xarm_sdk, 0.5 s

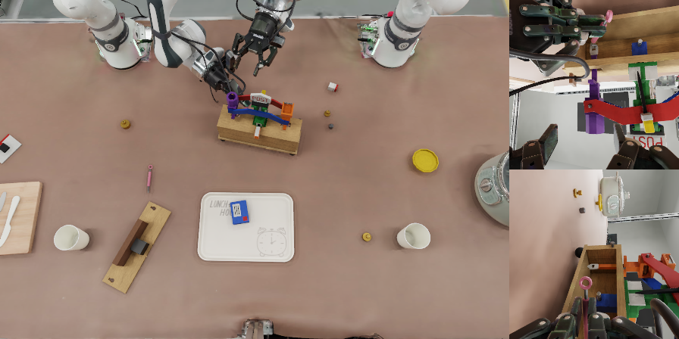R 263 -34 71, 65 74 -16, 11 12 99, 8. L 229 -30 215, 86 -39 -31, 41 91 -1, 60. Camera 852 20 1050, -33 -2 -94, -1 100 -2
right.set_servo_cartesian([263.5, -34.2, 71.1, 99.2, -0.4, 138.5])
right.set_gripper_position(79)
left.set_servo_cartesian([228.8, -29.6, 214.9, -177.7, 71.6, 157.9])
left.set_gripper_position(606)

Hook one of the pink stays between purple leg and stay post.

right.set_servo_cartesian([269.1, -36.8, 73.8, 99.0, -0.2, 138.4])
right.set_gripper_position(0)
left.set_servo_cartesian([228.7, -29.2, 214.7, -177.7, 71.6, 157.8])
left.set_gripper_position(605)
